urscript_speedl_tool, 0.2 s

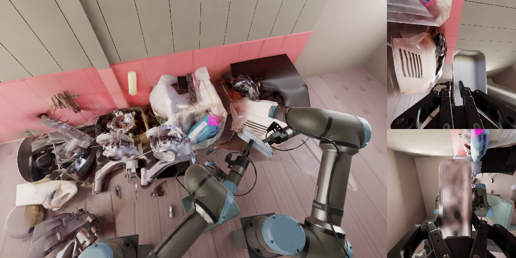R 385 941 475, -89 -10 -44, -9 99 -4, 78. L 344 976 512, 48 -12 87, -9 -99 -9, 26. Camera 1387, 0 85 53, 100 0 0

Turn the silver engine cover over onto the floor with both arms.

speedl(in_tool([0.000, 0.000, 0.000, 0.00, 0.00, 0.00]), a=5) # right
rq_move(145) # right
speedl(in_tool([-0.001, 0.002, 0.001, -0.03, 0.00, -0.04]), a=5) # left
rq_move(254) # left
